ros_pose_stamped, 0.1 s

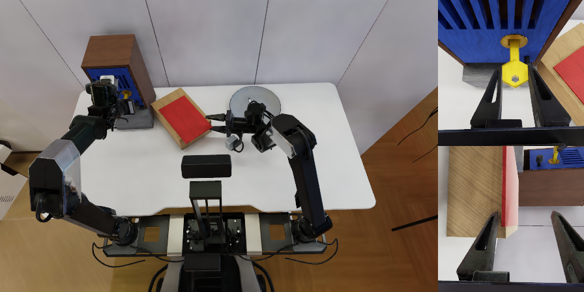R 365 10 103, 16 98 -7, 8 6 99, 60. L 393 306 200, 82 5 -58, 5 -100 0, 30. Camera -158 -27 858, 49 0 -87, -1 -100 -1
right_pose: {position: {x: 0.3650, y: 0.0096, z: 0.1031}, orientation: {x: 0.083, y: 0.728, z: 0.679, w: 0.030}}
right_gripper: {position: 0.0599}
left_pose: {position: {x: 0.3933, y: 0.3064, z: 0.1996}, orientation: {x: -0.887, y: -0.024, z: -0.460, w: 0.013}}
left_gripper: {position: 0.0295}

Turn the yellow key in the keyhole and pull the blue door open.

right_pose: {position: {x: 0.3550, y: -0.0067, z: 0.0999}, orientation: {x: 0.085, y: 0.729, z: 0.678, w: 0.029}}
right_gripper: {position: 0.0608}
left_pose: {position: {x: 0.3933, y: 0.3064, z: 0.1983}, orientation: {x: -0.888, y: -0.024, z: -0.458, w: 0.013}}
left_gripper: {position: 0.0000}
